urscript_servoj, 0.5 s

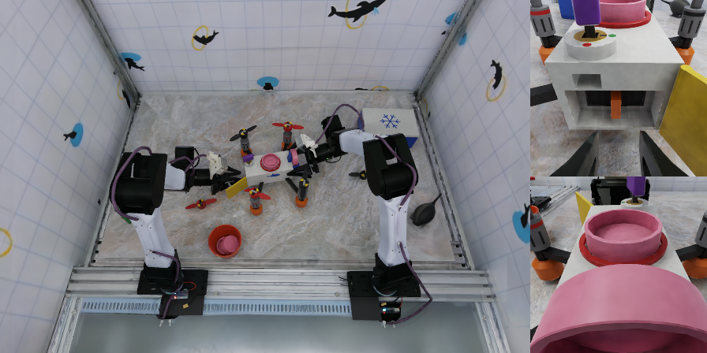R joints 15 127 81 -30 -74 -73, 366 -37 82, -19 94 -28, 98 19 -3, 74. L joints -4 112 41 20 71 47, 331 129 58, 16 -95 -26, -98 -18 4, 27. Camera -172 14 950, 49 2 -87, 1 -100 -2
servoj([0.2684, 2.2193, 1.4201, -0.5162, -1.2976, -1.2769]) # right
rq_move(50) # right
servoj([-0.0642, 1.9531, 0.7207, 0.3421, 1.2318, 0.8187]) # left
rq_move(182) # left

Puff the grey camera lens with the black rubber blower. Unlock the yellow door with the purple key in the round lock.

servoj([0.2684, 2.2195, 1.4201, -0.5162, -1.2972, -1.2788]) # right
rq_move(163) # right
servoj([-0.0681, 1.9427, 0.7249, 0.3707, 1.2272, 0.8126]) # left
rq_move(183) # left
